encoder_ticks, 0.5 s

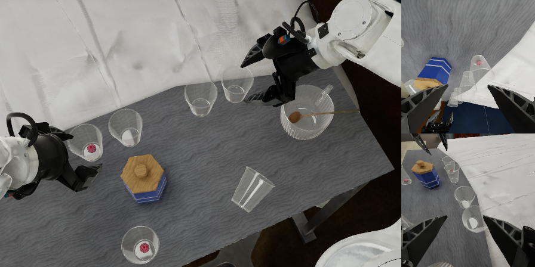R joints 23 -16 -49 -89 59 0 50, 425 -287 98, 25 66 -71, 93 -36 0, 81. L joints -10 -36 25 -108 105 -35 18, 422 63 105, 23 -53 -82, 92 39 0, 80. Camera 51 -10 967, 34 -15 -93, -41 -91 0
2312,1870,1489,1041,2714,2044,2617,81,1935,1644,2338,815,3241,1652,2254,80

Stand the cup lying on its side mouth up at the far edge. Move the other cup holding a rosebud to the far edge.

2316,1874,1477,1033,2640,1941,2717,81,1904,1705,2361,712,3371,1679,2379,81
